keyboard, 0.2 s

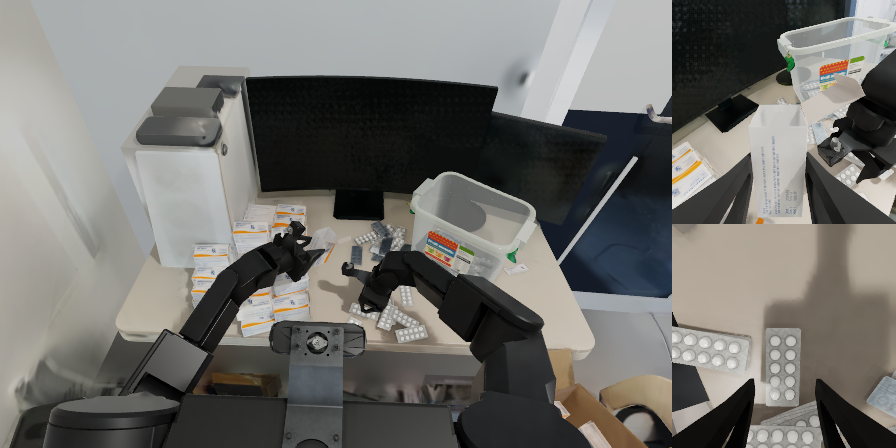R 96 901 655, -28 95 11, 35 -1 94, 47. L -40 714 679, 71 26 66, 64 16 -75, 39. Camera 945, 1 69 73, 100 -1 0

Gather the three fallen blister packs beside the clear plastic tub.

R> d1 f10 s3 L> x2
